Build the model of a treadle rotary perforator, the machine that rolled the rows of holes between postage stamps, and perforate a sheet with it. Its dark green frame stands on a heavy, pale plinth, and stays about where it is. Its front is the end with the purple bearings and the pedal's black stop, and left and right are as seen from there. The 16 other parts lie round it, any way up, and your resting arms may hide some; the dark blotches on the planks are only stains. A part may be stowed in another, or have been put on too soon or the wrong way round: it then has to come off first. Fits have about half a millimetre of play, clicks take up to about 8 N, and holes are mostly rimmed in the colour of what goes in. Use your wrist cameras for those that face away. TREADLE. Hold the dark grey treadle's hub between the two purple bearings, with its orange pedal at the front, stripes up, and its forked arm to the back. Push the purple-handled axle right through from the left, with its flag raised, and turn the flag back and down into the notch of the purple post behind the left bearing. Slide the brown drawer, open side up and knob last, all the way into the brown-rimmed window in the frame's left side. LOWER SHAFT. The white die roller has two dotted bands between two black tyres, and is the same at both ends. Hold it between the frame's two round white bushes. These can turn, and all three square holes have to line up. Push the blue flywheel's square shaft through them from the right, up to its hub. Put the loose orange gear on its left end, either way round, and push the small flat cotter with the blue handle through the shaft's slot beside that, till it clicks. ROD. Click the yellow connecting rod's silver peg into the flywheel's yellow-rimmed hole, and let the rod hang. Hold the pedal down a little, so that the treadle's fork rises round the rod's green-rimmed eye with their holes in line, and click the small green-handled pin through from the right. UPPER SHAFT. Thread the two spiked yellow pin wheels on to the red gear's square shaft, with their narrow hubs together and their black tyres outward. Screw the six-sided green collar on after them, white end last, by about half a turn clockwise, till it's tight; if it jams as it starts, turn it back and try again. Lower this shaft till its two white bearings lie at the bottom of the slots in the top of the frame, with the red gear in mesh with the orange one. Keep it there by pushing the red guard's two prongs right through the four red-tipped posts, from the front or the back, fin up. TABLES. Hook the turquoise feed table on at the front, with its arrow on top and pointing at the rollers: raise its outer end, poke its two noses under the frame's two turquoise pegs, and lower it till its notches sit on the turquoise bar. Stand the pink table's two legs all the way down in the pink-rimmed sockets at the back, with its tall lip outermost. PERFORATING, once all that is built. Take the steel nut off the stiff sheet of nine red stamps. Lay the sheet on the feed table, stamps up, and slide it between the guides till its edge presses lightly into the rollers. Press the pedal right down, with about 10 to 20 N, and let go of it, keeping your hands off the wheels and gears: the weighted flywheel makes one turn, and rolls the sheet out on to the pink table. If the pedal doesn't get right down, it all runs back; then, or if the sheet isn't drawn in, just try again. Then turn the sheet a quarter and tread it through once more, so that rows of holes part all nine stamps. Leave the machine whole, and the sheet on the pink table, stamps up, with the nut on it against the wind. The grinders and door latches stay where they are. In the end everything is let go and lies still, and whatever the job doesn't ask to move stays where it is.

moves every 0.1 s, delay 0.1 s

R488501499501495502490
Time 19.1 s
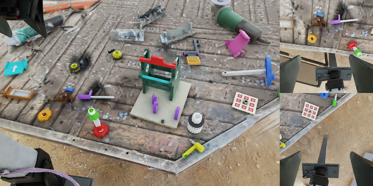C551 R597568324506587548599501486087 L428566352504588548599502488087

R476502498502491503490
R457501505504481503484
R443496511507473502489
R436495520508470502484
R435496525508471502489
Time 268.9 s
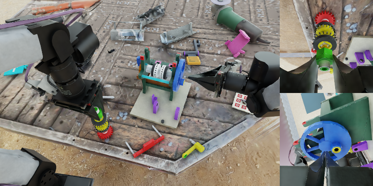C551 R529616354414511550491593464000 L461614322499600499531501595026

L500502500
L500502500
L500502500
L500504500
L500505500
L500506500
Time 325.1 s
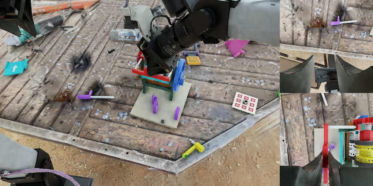C551 R499599343436571528540500592008 L428565352505587550599501489037

R502501500
R502501500
R501501501
hold
hold
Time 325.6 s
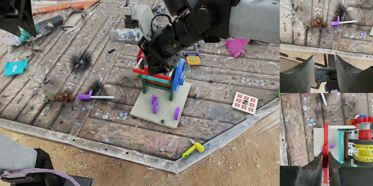C551 R499599343436571528540500592008 L428565352505587550599501489037

R500502501
R500502501
R500502502
R500502502
R501502503
R501502505
R503502507501501499493
R504502509
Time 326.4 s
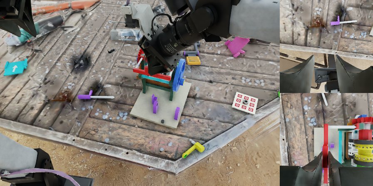C551 R500599343435571527539500592008 L428565352505587550599501489037

R505502512502502498493
R506502515503502498493
R507502517504502498493
R509502519504503497493
R509502518505503497493
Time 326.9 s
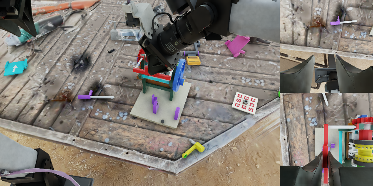C551 R500599343435571526539502592008 L428565352505587550599501489037

R509501519505503497493
R510500520505503497493
R511500520505503497493
R511499520505503497493
R510499518504503498493
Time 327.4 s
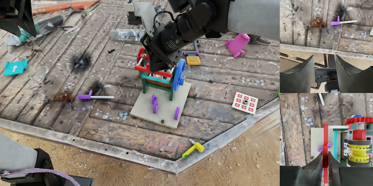C551 R501599346435571527539501592008 L428565352505587550599501489037

R510499518504503498493
R510499518504503498493
R510499518503503498493
R509499517502503498493
R509498517502503498493
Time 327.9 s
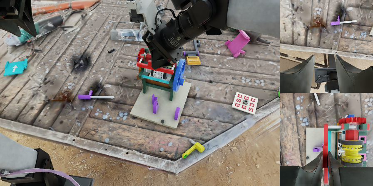C551 R502600350436571528539499592008 L428565352505587550599501489037

R509498517503503498493
R509498516503502499493
R510498516503502499493
R510499516503502498493
R510499516503502498493
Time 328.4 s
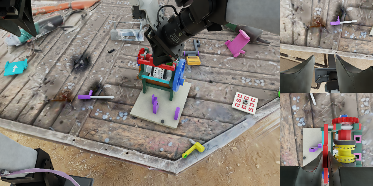C551 R503600353436572528539500592008 L428565352505587550599501489037

R500500500500500500493
R500500500
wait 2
R502501503
R504503505501502498493
R506504507501502498493
R507505509502503497493
R509506511502503497493
R510507513502503496493
R509507510501502497493
